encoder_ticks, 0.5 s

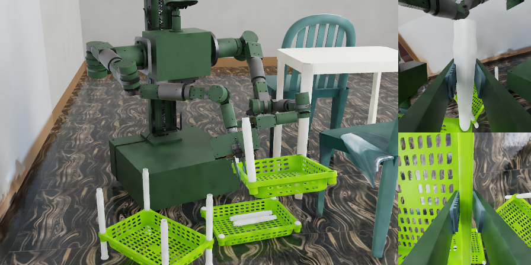R joints -8 91 13 -42 56 72 68, 746 -118 444, 46 0 -89, -36 -91 -19, 17. L joints -137 -105 100 -58 -83 93 90, 547 -45 553, -33 -94 -9, -90 34 -29, 22. Camera 1907 -905 1111, -83 44 -34, 47 88 0
1954,3078,2193,1571,2686,2866,2821,17,488,857,3187,1392,1099,3110,3076,22

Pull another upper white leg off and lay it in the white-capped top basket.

1960,3092,2191,1577,2681,2873,2827,0,705,867,3224,994,1181,2942,2953,0
